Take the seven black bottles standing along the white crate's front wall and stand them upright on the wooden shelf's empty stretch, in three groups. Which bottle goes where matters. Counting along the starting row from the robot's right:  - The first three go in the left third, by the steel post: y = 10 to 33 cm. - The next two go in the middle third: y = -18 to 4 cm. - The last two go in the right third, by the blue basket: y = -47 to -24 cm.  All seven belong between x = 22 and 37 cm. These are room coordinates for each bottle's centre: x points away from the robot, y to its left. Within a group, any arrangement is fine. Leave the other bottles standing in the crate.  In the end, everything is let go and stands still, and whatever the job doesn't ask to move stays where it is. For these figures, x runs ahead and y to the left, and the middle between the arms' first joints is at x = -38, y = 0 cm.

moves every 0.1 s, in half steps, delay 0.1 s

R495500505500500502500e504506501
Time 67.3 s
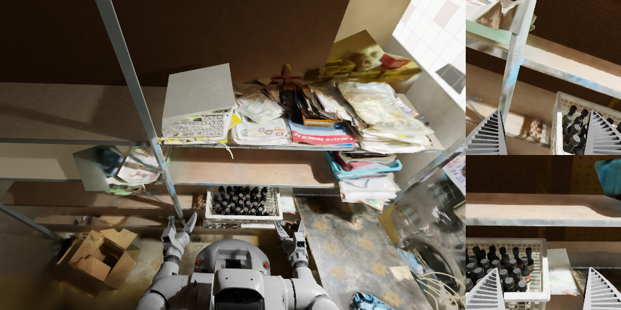C552 R578772359503540592600499497119e553725199 L446769364502539592595472510118e458725200

R483502521503500508500e519520507
R464508540506500515500e539542518
R446516555505498519500e559560531
R431526565503496520500e576574547
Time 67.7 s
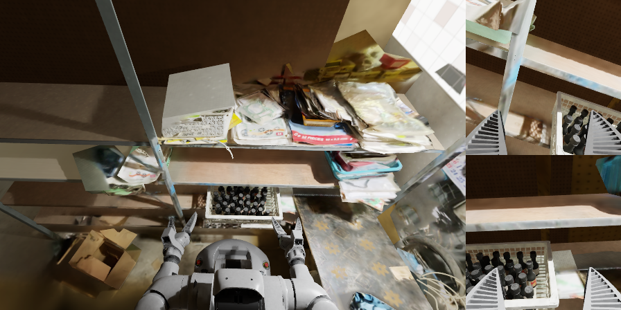C552 R573773364501538593600507497119e559731202 L446769364502539592595472510118e458725200

R423538568499494518500e589580563
R423552566494492513500e599580580
R432564561489492506500e603574593
R452576554485492496500e605562605
